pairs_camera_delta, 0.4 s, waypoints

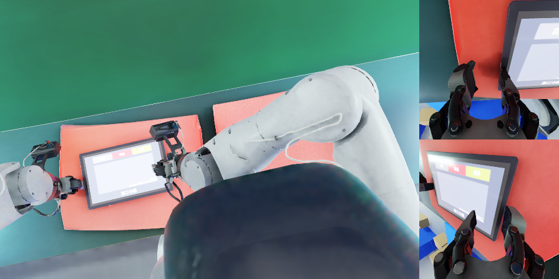R -136 72 908, -58 1 81, 78 -25 57, 47. L -383 134 911, 7 14 99, 97 -23 -4, 40. Camera 958, 0 -15 -99

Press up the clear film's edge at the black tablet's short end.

R: position x=+0 y=+0 z=+0 grip=-1 | L: position x=+6 y=-2 z=-1 rotation rx=+0.4 ry=+0.6 rz=+0.0 grip=+1
